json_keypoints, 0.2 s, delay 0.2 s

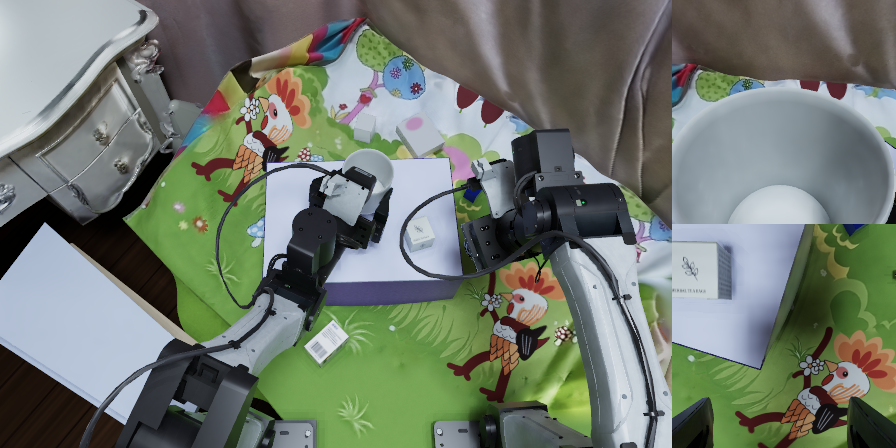R 260 -167 230, 29 9 -95, 32 -95 1, 65. L 373 9 195, 86 -47 -19, -48 -88 -2, 78. Camera -33 51 928, 42 0 -91, -1 -100 -1
{"right": {"points": [225.2, -177.4, 344.1, 246.0, -126.0, 229.4, 273.1, -207.0, 229.9]}, "left": {"points": [269.9, 65.5, 217.1, 349.6, -34.1, 193.7, 396.9, 51.6, 195.3]}}

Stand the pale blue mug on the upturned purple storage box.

{"right": {"points": [220.9, -177.3, 352.8, 243.8, -123.4, 239.5, 272.6, -204.5, 239.5]}, "left": {"points": [268.1, 64.4, 187.9, 353.0, -29.9, 164.0, 394.7, 55.7, 164.1]}}
